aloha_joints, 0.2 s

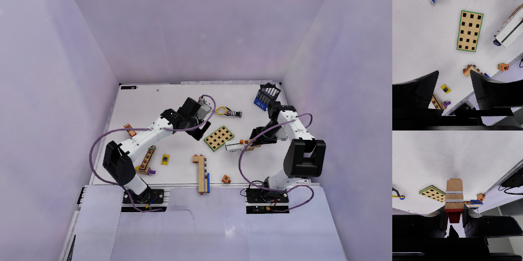R joints -4 90 67 -72 -12 79, 247 -254 111, -7 21 -98, -99 -12 4, 31. L joints -43 91 81 -45 1 0, 282 43 175, 41 -40 -82, -69 -72 1, 82. Camera -178 27 953, 51 1 -86, 0 -100 -2
[-0.745, 1.587, 1.406, -0.779, 0.019, 0.007, 0.99, -0.068, 1.564, 1.174, -1.258, -0.213, 1.376, 0.38]

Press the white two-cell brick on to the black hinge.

[-0.666, 1.531, 1.328, -0.776, 0.009, 0.003, 1.00, -0.179, 1.546, 1.212, -1.279, -0.249, 1.519, 0.00]
